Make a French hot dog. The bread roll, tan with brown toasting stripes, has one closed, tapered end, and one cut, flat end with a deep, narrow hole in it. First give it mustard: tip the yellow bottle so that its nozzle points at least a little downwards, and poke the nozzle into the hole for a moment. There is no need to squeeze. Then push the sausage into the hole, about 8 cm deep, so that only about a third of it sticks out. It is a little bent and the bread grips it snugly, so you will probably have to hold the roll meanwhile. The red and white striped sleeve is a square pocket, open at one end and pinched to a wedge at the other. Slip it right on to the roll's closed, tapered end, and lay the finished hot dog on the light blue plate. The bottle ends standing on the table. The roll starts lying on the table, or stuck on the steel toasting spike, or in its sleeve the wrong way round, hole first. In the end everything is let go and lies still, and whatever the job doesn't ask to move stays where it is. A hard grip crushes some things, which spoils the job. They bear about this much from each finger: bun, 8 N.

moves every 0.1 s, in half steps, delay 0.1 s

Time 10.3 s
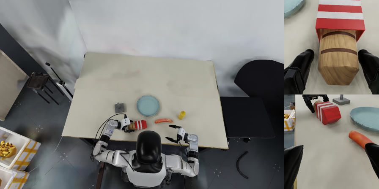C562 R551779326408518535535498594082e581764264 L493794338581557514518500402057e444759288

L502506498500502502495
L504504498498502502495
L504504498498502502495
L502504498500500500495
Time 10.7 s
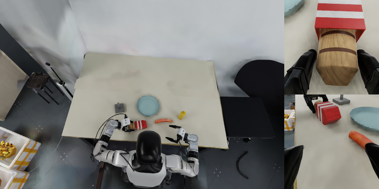C562 R551779326408518535535498594082e581764264 L493795338580558514517500401050e444759288

hold
hold
hold
L500502498498500500508
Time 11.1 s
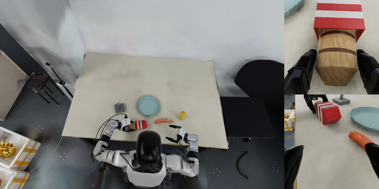C562 R551779326408518535535498594082e581764264 L494795338581557514517501401049e444759288

hold
hold
hold
L500500500500500500514
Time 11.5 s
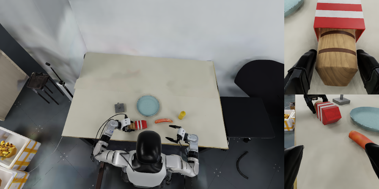C562 R551779326408518535535498594082e581764264 L494795338581557514517500401049e444760288

L500500500500500500508
hold
hold
hold
